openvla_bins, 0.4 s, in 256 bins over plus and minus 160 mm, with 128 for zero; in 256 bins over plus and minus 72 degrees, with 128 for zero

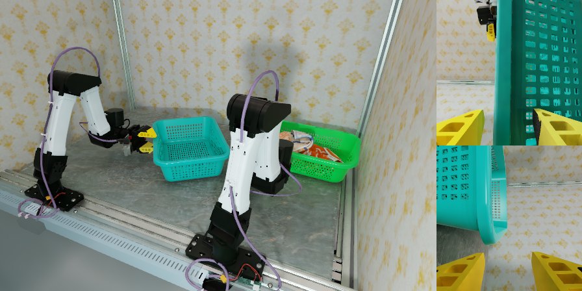R 65 25 927, -67 -34 66, 0 -89 -46, 42. L -246 -16 1058, 94 18 -29, -4 89 45, 42. Camera 596, 0 -87 -49

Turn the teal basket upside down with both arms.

128 128 128 128 128 128 116 128 128 128 128 128 128 115
